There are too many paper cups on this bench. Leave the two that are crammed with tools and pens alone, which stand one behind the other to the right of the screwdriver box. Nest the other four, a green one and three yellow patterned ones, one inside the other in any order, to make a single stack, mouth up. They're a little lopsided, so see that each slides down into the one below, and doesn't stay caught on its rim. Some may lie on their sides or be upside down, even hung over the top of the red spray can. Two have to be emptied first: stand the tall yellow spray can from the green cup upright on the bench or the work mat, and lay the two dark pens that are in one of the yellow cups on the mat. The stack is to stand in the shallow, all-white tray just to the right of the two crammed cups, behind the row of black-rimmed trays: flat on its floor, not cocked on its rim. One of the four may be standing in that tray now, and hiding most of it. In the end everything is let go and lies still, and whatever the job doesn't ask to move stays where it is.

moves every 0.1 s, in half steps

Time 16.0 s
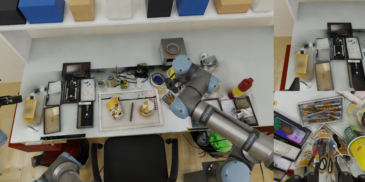C566 R573746375529593521442500582028 L372697333494587550600502509088

R728592598
R754594583502502500500
R706576559
R721576544
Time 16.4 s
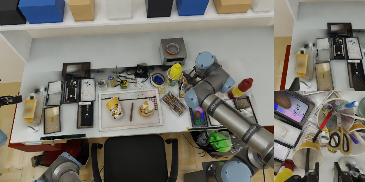C566 R603757387529594521442500582028 L372697333494587550600502509088

R708568527502500496500
R677556515
R629540508
R580526503
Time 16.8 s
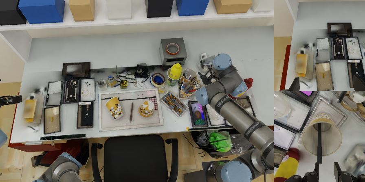C566 R624764390530593522442499582028 L372697333494587550600502509088

R544516499
R522510499
R510508499
R504506500
